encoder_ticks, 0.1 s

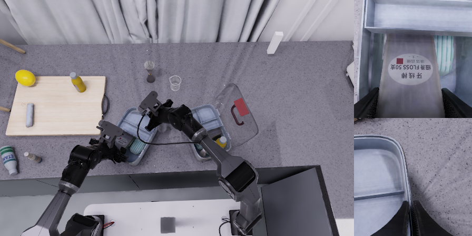R joints 38 111 -98 11 44 -20, 396 55 92, 36 49 -79, 79 -61 -1, 3. L joints -21 70 -57 -6 55 11, 264 178 95, 36 -22 -91, -49 -87 1, 58. Camera -1 0 1013, 38 -5 -92, -4 -100 4
2478,3310,933,2173,2547,1819,3,1812,2847,1404,1982,2673,2171,58

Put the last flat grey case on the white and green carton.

2478,3320,917,2172,2569,1816,0,1771,2861,1476,2021,2488,2088,17
